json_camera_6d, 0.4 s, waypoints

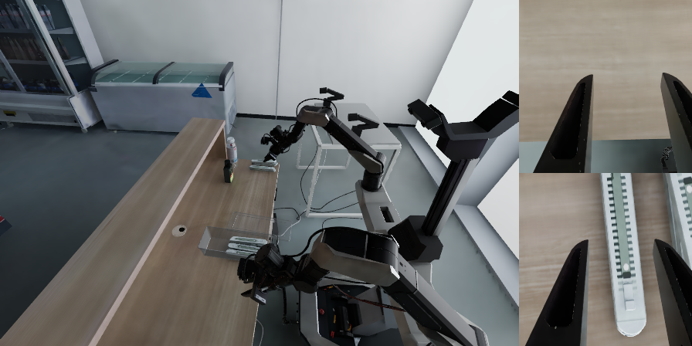R 34 -81 1344, -64 49 59, 24 -60 76, 31. L -44 356 721, -70 47 53, 17 -62 77, 33. Camera 864, 0 -78 -62
{"right": {"position": [0.034, -0.081, 1.344], "rotation": [-0.733, -0.626, -0.265, 0.242, -0.604, 0.759], "gripper": 0.031}, "left": {"position": [-0.044, 0.356, 0.721], "rotation": [-0.691, -0.629, -0.355, 0.166, -0.617, 0.769], "gripper": 0.033}}

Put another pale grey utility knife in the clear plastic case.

{"right": {"position": [0.035, -0.080, 1.352], "rotation": [-0.736, -0.624, -0.264, 0.240, -0.604, 0.760], "gripper": 0.031}, "left": {"position": [-0.044, 0.356, 0.721], "rotation": [-0.691, -0.630, -0.355, 0.167, -0.617, 0.769], "gripper": 0.034}}
